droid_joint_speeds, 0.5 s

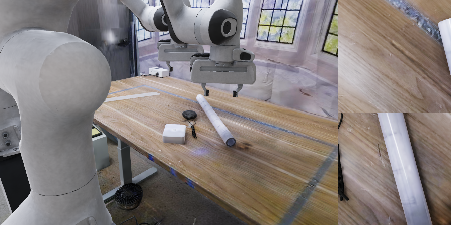R joints 5 11 -2 -132 0 142 11, 528 -220 176, 0 0 -100, 61 -79 1, 78. L joints -8 31 -8 -99 4 130 -9, 652 76 189, 1 -3 -100, 61 -79 3, 78. Camera -106 -632 418, 64 66 -39, 72 -69 0

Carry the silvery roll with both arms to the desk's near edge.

[0.00, 0.22, 0.01, 0.13, -0.01, 0.08, -0.20, 0.00, -0.11, 0.44, 0.06, 0.64, -0.01, -0.20, -0.21, 0.00]
